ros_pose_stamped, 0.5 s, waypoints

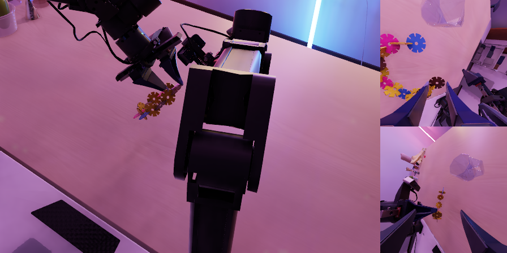R 343 -47 190, 38 74 -56, 25 -66 -71, 86. L 320 11 150, 24 -59 -77, 36 -69 64, 31. Camera -268 -476 707, 60 45 -66, 60 -80 0
right_pose: {position: {x: 0.3431, y: -0.0467, z: 0.1895}, orientation: {x: -0.881, y: -0.034, z: -0.230, w: 0.411}}
right_gripper: {position: 0.0860}
left_pose: {position: {x: 0.3202, y: 0.0115, z: 0.1504}, orientation: {x: 0.917, y: 0.213, z: 0.052, w: 0.335}}
left_gripper: {position: 0.0313}

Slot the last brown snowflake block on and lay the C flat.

right_pose: {position: {x: 0.4106, y: -0.0527, z: 0.1682}, orientation: {x: -0.821, y: -0.313, z: -0.331, w: 0.344}}
right_gripper: {position: 0.0878}
left_pose: {position: {x: 0.2845, y: 0.0475, z: 0.1064}, orientation: {x: 0.991, y: 0.113, z: 0.007, w: 0.074}}
left_gripper: {position: 0.0006}
